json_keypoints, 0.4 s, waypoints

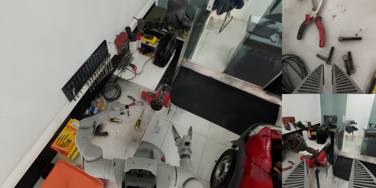R 359 -263 389, 94 -1 -35, 0 -100 1, 119. L 619 252 44, 42 7 -91, -89 -16 -42, 23. Camera -91 8 1562, 50 3 -86, 10 -99 2
{"right": {"points": [247.1, -261.9, 430.7, 359.7, -193.2, 387.8, 359.2, -332.3, 389.6]}, "left": {"points": [568.9, 243.1, 152.6, 599.9, 248.7, 34.8, 638.0, 255.4, 52.9]}}

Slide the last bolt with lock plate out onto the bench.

{"right": {"points": [247.1, -261.9, 430.7, 359.7, -193.2, 387.8, 359.2, -332.2, 389.6]}, "left": {"points": [551.8, 186.9, 197.2, 606.3, 148.9, 94.8, 641.3, 165.6, 117.0]}}
